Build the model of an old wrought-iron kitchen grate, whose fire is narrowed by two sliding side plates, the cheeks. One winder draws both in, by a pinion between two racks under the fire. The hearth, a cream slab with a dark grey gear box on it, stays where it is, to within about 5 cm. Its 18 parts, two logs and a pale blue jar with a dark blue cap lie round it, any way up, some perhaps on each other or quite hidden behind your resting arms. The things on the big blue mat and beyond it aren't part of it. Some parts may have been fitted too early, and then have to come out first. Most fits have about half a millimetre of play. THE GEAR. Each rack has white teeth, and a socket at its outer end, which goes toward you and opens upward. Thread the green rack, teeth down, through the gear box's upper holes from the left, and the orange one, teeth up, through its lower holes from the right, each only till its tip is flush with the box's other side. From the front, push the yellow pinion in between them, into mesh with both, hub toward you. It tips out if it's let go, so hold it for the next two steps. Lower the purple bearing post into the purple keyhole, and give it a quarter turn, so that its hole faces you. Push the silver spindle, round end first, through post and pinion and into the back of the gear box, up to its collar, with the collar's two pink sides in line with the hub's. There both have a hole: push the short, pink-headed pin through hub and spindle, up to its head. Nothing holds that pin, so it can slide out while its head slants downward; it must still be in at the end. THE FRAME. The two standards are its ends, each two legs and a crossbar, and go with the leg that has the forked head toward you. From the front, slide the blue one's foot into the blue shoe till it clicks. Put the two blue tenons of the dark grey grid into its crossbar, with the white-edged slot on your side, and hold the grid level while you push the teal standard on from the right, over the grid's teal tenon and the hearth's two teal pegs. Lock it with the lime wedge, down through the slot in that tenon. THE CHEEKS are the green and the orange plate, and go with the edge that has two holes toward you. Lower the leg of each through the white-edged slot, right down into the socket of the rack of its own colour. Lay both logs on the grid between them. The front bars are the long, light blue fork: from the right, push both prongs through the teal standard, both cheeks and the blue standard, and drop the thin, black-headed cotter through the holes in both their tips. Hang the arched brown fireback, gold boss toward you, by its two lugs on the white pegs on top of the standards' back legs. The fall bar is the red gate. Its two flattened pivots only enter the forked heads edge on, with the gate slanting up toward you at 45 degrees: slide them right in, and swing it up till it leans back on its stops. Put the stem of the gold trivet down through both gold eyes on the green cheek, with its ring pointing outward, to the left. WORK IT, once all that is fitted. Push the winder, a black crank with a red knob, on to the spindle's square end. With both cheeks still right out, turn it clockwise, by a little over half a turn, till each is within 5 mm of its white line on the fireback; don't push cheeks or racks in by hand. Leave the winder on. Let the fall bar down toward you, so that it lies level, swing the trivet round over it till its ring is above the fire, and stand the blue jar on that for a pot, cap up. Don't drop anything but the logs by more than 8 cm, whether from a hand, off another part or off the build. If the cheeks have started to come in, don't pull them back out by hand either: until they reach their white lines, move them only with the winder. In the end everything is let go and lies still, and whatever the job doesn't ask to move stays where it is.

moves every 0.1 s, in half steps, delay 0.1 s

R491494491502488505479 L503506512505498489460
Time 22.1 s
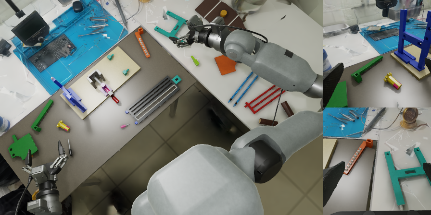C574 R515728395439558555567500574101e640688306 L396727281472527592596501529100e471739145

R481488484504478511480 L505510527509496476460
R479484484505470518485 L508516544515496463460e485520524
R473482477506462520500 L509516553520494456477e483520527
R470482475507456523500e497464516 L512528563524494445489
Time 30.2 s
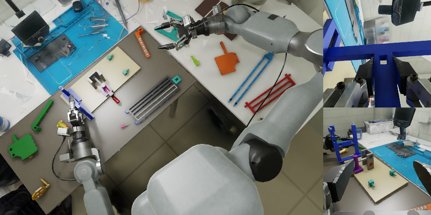C574 R494716377403518485484499599081e617660330 L411742329476499597501400500024e463756172

L509500491
L511500490
L511500492
L509500491
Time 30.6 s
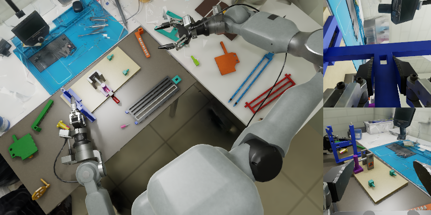C574 R494716377403518485484499599081e617660330 L412742327476499597501400500024e464755169

L510500489
L509500491
L509500491
L511500492
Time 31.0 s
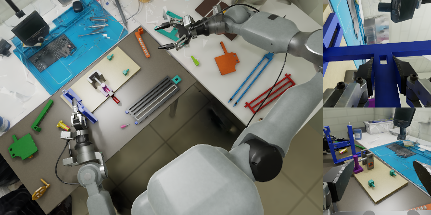C574 R494716377403518485484499599081e617660330 L414742325476499597501400499024e465754168

L509500491
L509500491
L510500489
L509500491
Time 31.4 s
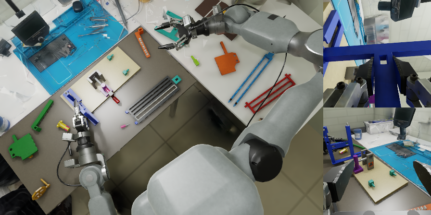C574 R494716377403518485484499599081e617660330 L416742324476499597501400499024e467754166

L504500495
hold
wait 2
L507486485497504505490
L513472473494508508490
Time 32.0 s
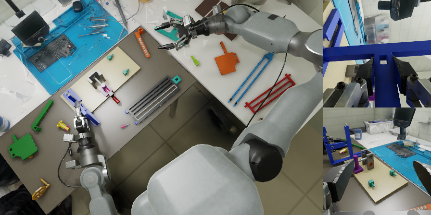C574 R494716377403518485484499599081e617660330 L417742323476500597502400500024e466752163

L518472456489518519490
L526480444485528528490
L521494441480528537490
L518498447479526541490
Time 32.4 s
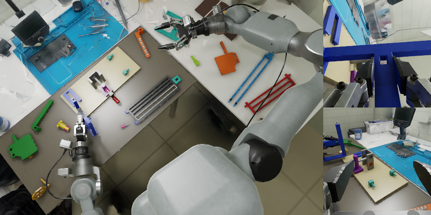C574 R494716377403518485484499599081e617660330 L422739313491507599518402508024e458743152

L518504457479522545490
L517504468478518552490
L517510482477514558490
L515514492479512563490
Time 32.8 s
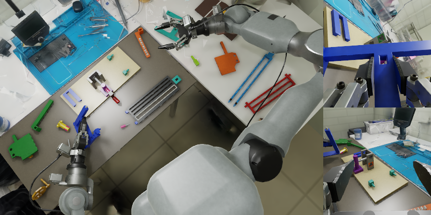C574 R494716377403518485484499599081e617660330 L425741306500523597553418519024e447730143

L516522494480514561490e464472497
L518530495480514561490e462472502
L515540496480514557490
L521548499478516552490
